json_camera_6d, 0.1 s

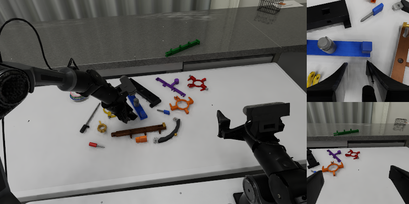R 230 28 554, -10 -53 84, 99 -12 4, 100. L -80 42 753, 52 39 76, 46 62 -63, 30. Camera 582, -4 -72 -70
{"right": {"position": [0.230, 0.028, 0.554], "rotation": [-0.082, -0.838, -0.540, 0.991, -0.125, 0.043], "gripper": 0.100}, "left": {"position": [-0.080, 0.042, 0.753], "rotation": [0.718, -0.681, -0.142, 0.465, 0.621, -0.631], "gripper": 0.030}}

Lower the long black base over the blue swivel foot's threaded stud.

{"right": {"position": [0.230, 0.028, 0.554], "rotation": [-0.082, -0.838, -0.540, 0.991, -0.125, 0.043], "gripper": 0.100}, "left": {"position": [-0.065, 0.028, 0.728], "rotation": [0.697, -0.690, -0.193, 0.426, 0.616, -0.663], "gripper": 0.029}}
